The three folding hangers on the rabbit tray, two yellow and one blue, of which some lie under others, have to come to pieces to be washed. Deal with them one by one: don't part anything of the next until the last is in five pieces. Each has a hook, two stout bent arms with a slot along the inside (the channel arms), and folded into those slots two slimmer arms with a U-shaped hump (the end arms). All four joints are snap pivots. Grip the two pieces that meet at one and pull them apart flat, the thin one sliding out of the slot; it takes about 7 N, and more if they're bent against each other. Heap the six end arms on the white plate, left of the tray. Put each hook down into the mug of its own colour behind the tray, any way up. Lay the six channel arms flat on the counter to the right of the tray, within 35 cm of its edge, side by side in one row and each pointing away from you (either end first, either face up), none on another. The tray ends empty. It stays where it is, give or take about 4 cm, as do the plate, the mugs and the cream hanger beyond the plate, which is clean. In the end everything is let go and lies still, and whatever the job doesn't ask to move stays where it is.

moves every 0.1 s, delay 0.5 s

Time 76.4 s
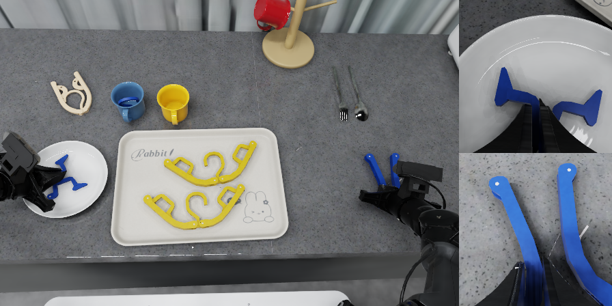C562 R601683325506576564599504485014 L417682329546572551575499433008

hold
hold
R497489496503500497500 L499493498502499501500
R494478492507500494500 L497486495504498502500
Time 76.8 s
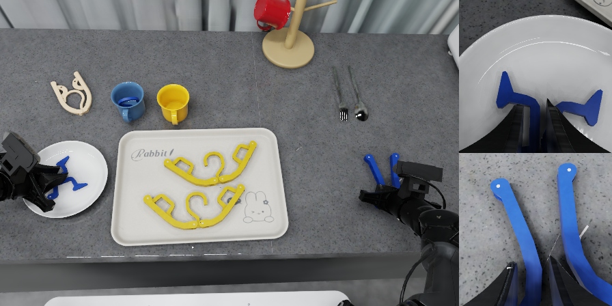C562 R601683325506576564599504485024 L417682329547572551575499433019

R482474489509497493500 L500479491506498504500
R472476488510495493500 L504477487507499505500
R475485491507495495500 L503484489505499504500
R471492493505493496500 L509489489504502503500
R467495494504490497500 L515492488503503503500
R473497496504492498500 L513494490502503503500
R471497496504491499500 L517496490502505503500
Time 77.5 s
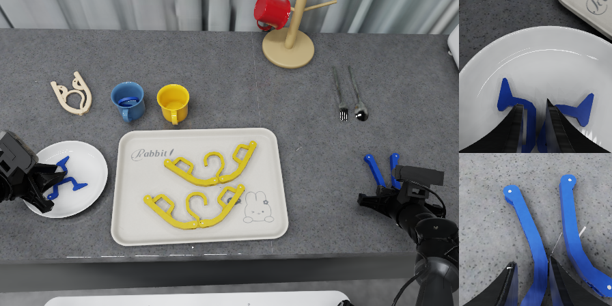C562 R598678322510571570599499488024 L418677328544571555575505434019

R466496496504488499500 L520497489501506503500
R472496497504490499500 L517499490501505502500
R470496496503489499505 L518499490501506502500
R465497495503486499505 L520499489501506503500
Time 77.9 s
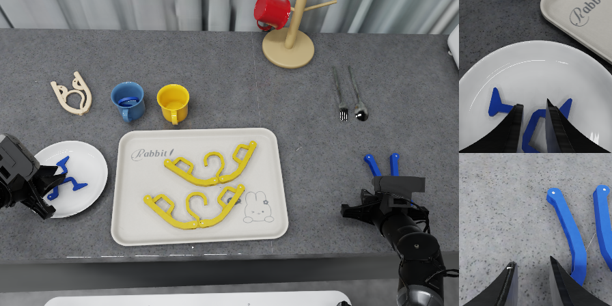C562 R587675319505567574600494499024 L421671324543569558573511433019

R471497497502489500500 L516499491501505503500
R470497496502488501500 L517499491501506503500
R466497496502486501500 L519499491501507503500
R471497497501488501500 L516500492501506502500
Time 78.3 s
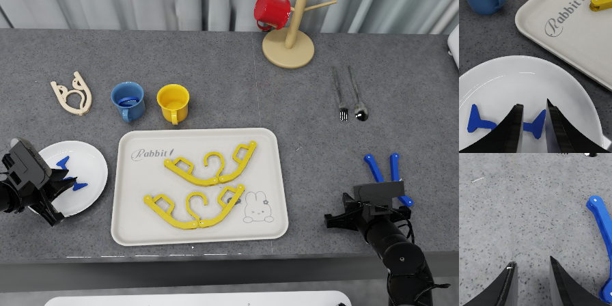C562 R576674317495564577599492512024 L428669321546568557568514428019

R468497496500486501500 L516500492501506502500
R465496495500485501500 L518499491502507503500
R470496497500487501500 L515500493501506503500
R469495497499486502500 L516500493501506503500
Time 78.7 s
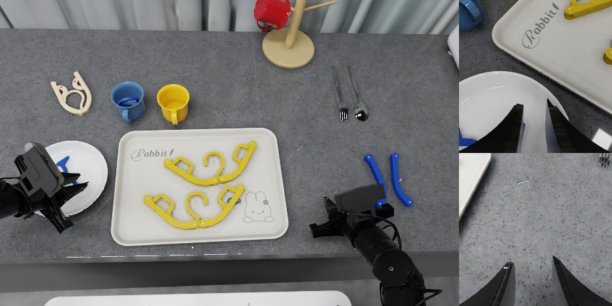C562 R565673315483562577596491528028 L435667318549568555561518423019

R466493498499485501500 L518500493502507502500
R470494499499487501500 L515500495502506502500
R467496498498486501500 L516500495502506502500
R465497498498485501500 L518498494502508502500
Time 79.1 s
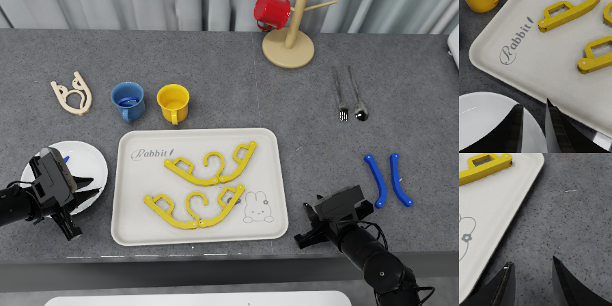C562 R553673312469562572588491546028 L443665315553567551553521418019

R470497499498488501500 L515499496502506502500
R468497499498488500500 L514499497502506502500
R463496499498487500500 L515497497502506503500
R469496501499490500500 L512498500502505502500
